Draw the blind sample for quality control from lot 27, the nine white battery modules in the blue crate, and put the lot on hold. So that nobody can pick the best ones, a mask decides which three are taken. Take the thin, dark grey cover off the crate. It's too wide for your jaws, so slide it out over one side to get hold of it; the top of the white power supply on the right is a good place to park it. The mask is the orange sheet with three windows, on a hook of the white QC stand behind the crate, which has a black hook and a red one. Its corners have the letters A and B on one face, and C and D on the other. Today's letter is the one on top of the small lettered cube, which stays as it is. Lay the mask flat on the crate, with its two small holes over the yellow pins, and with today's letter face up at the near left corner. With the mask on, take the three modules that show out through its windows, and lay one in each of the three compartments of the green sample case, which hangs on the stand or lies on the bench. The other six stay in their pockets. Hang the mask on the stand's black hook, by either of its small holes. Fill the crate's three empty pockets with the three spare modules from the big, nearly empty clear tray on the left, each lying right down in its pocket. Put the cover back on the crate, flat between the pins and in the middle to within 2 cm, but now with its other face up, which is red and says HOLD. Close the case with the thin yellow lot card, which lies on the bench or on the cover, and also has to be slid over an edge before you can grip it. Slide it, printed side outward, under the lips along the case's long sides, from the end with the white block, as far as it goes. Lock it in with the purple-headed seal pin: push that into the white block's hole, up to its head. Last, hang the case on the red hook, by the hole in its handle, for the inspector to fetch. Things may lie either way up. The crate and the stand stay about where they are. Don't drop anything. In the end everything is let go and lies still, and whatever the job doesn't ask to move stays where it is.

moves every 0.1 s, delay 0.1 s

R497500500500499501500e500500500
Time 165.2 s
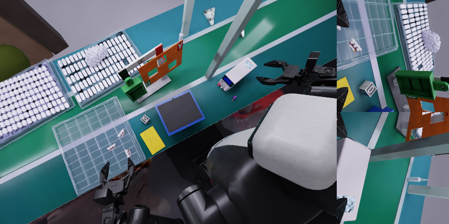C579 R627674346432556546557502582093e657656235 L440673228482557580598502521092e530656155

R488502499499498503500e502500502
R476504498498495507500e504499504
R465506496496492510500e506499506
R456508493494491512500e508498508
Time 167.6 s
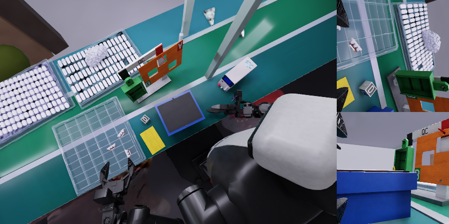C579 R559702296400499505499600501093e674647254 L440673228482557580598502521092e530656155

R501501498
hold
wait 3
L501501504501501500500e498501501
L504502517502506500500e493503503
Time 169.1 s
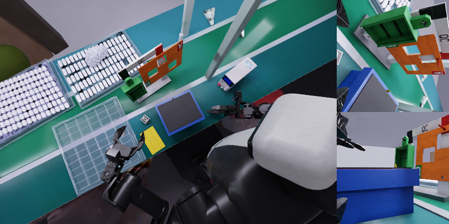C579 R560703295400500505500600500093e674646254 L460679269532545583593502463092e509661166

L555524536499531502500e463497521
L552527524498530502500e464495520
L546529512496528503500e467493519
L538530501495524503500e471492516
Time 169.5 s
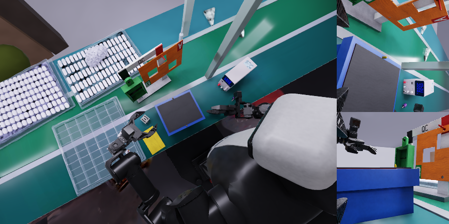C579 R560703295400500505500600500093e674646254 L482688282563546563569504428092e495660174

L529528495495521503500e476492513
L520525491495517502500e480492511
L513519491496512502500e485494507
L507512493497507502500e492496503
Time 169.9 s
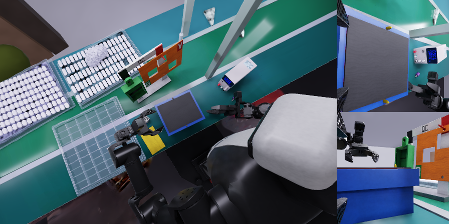C579 R560703295400500505500600500093e674646254 L492699280575552541547501412092e486657179

L503505497499503501500e497498501
hold
hold
hold
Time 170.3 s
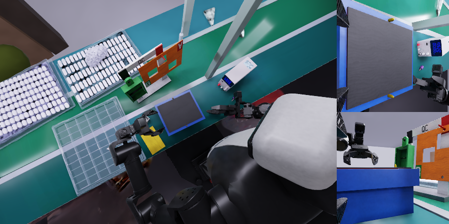C579 R560703295400500505500600500093e674646254 L494701279576553537543500410092e485656179

hold
R497500500500500500460 L501506500
R494500501500500500460 L502511499
R492500501500500500460 L503511500
R491500500500500500460 L504508501e493495499
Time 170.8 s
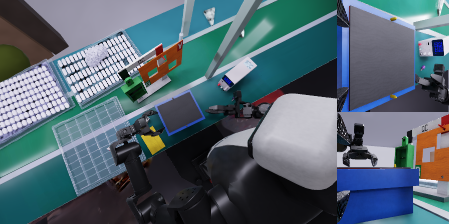C579 R559703295400500505500600500066e674647254 L494703279576554537543501410092e485656179

R494500499500500500464 L509504504e492495498
R497500499500500500475 L512503503
R499501499500500500486 L515500506
R499501499500500500495 L515501506
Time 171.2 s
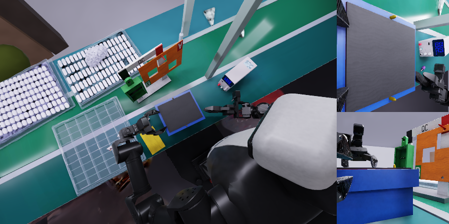C579 R557703295400500505500600500026e673648254 L497705280576554537543501410093e484655179

L515501506
L515501506
L515501506
L516501506e501501501
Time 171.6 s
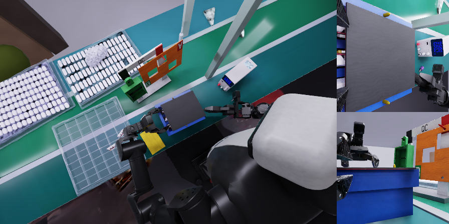C579 R557703295400500505500600500023e673648254 L502705283576554537543501410093e485656180

L516501506e501501501
L514501504
R500500500500500500477 L508500503
R500500500500500500477 L504499501
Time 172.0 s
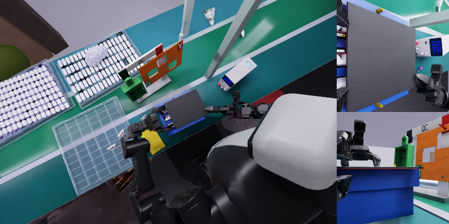C579 R557703295400500505500600500020e673648254 L507705285576554537543500410093e485657180

R500500500500500500485 L502500501
hold
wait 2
R500496500 L501494500
R500492500 L500488500
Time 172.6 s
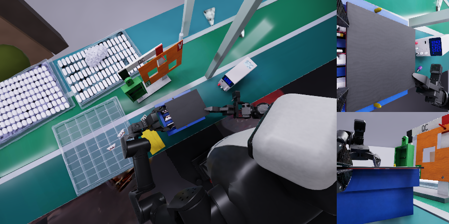C579 R557703295400500505500600500004e673648254 L508705285576554537543500410093e485657180

R500490500 L499484499
R500490500 L498484498
R501491501 L497487498
R505491502 L498487498
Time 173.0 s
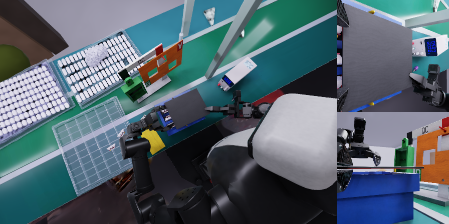C579 R557699295400500505500600500004e674646253 L507699285576553537543500410093e485656179

R508491504 L498486498
R510490505 L497485498
R510490505 L497484498
R509492504 L497487498
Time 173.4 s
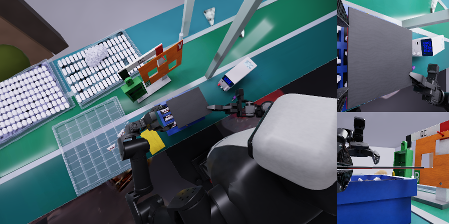C579 R560696297400500505500600500004e677644254 L507694285576553537543500410093e483655179

R506494503 L498493499
R504496502 L499498499
R504496502
R504496502
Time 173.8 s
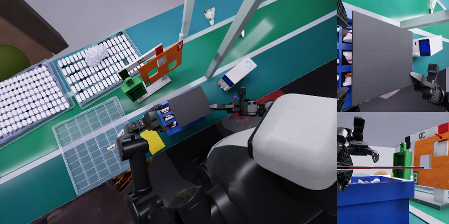C579 R562695297400500505500600500004e678642254 L507691285576553537543500410093e483654178

R504496502
R504496502
R504496502 Le495496499
R504496502 Le495496499
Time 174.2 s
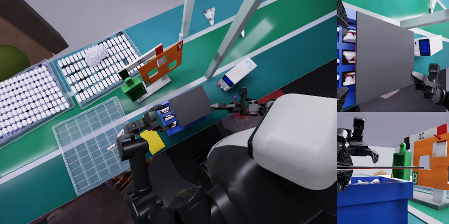C579 R563694298400500505500600500004e679641255 L507691285576553537543500410093e483654178

R503496502
R503496502
R503496502
R502497501
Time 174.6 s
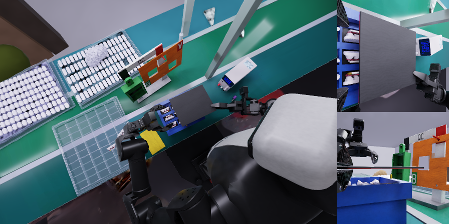C579 R564693299400500505500600500004e680640255 L506691285576553537543500410093e482653178

R501497500
R500498500
R500498501
R500498501
R500498501
R500498501
R500498501
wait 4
R501498500499501501497e500499499
R503496500498505504497e501498492
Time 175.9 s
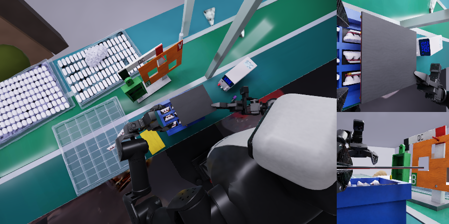C579 R565693299400500505500600500004e680640254 L506691285576553537543500410093e482653178

R507495500496511507497e501496482
R513496497493517509497e501494471
R521497496491522510497e501490463
R532499495491526509497e500485458
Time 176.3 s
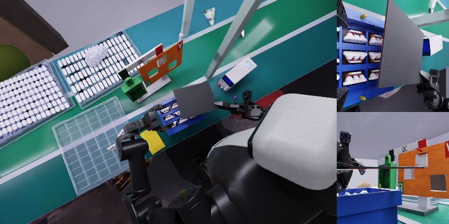C579 R569689301404489525488599496004e680638247 L506691285576553537543500410093e482653178

R543503492492529507497e499480455
R554506488493532504497e497476454
R562508480493533501497e496472454
R566508472494532497497e494468456
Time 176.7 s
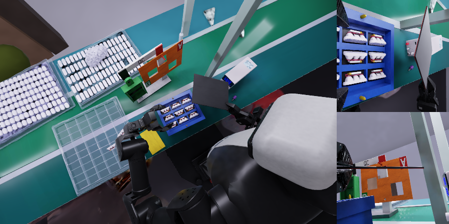C579 R588689301425484564476597497004e680630230 L506691285576553537543500410093e482653178

R566506466496530493497e492467459
R562502462497527491497e491467464
R555499460497523490497e491469470
R545497463497517490497e492472476
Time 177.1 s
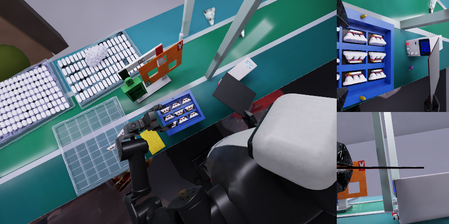C579 R615690289457492590486599502004e677619215 L506691285576553537543500410093e482653178

R532496470497512491497e493478483
R519497481498507494497e495486490
R506499490499503498497e497495495
R501500497
